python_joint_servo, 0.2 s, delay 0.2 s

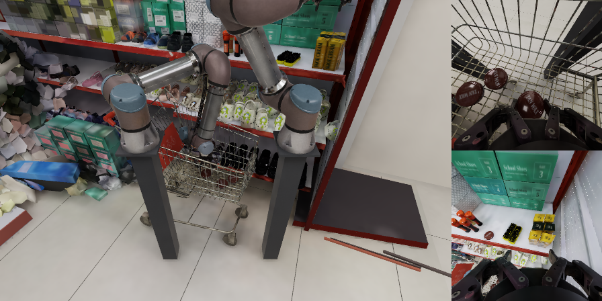R joints 35 -123 110 -99 -69 -220, 377 -461 286, 49 -8 -87, -17 -99 0, 87. L joints 36 -7 116 -186 -106 -49, 246 84 -557, -34 1 -94, 3 100 -1, 65. Camera -799 -27 492, 77 0 -64, 0 -100 1
right.servo_j([0.611, -2.155, 1.921, -1.729, -1.204, -3.842])
right.gripper.move(0.087)
left.servo_j([0.634, -0.125, 2.026, -3.245, -1.852, -0.859])
left.gripper.move(0.065)

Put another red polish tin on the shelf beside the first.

right.gripper.move(0.088)
left.servo_j([0.614, -0.501, 2.257, -3.187, -1.838, -1.052])
left.gripper.move(0.048)
